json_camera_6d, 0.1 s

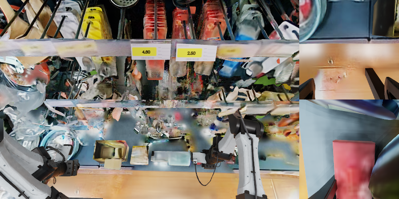R 307 367 1062, -24 44 87, 2 -89 46, 36. L -380 317 856, 3 24 97, 100 0 -3, 76. Camera 1131, -2 -48 -88
{"right": {"position": [0.307, 0.367, 1.062], "rotation": [-0.971, -0.124, -0.202, 0.018, -0.889, 0.457], "gripper": 0.036}, "left": {"position": [-0.380, 0.317, 0.856], "rotation": [0.008, -0.970, 0.242, 1.000, 0.000, -0.030], "gripper": 0.076}}

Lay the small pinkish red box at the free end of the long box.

{"right": {"position": [0.307, 0.369, 1.059], "rotation": [-0.971, -0.136, -0.197, 0.028, -0.882, 0.471], "gripper": 0.000}, "left": {"position": [-0.380, 0.317, 0.856], "rotation": [0.009, -0.970, 0.243, 1.000, 0.001, -0.031], "gripper": 0.076}}
